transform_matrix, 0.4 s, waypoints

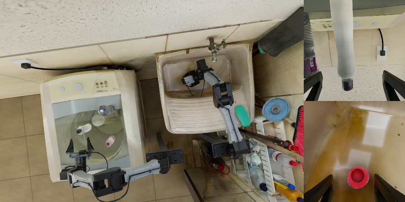R 452 -48 -143, -5 60 -80, 95 26 14, 59. L 168 636 221, 98 -4 -20, 4 100 3, 87. Camera 287 228 1379, 4 -1 -100, -14 -99 0
right matrix: -0.295 0.954 -0.048 0.452 0.753 0.264 0.603 -0.048 0.588 0.142 -0.797 -0.143; gripper: 0.059
left matrix: -0.200 0.044 0.979 0.168 0.043 0.998 -0.036 0.636 -0.979 0.035 -0.202 0.221; gripper: 0.087

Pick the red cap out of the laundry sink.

right matrix: -0.291 0.956 -0.042 0.457 0.758 0.257 0.600 -0.042 0.584 0.143 -0.799 -0.144
left matrix: -0.198 0.059 0.979 0.160 -0.001 0.998 -0.060 0.622 -0.980 -0.012 -0.197 0.224
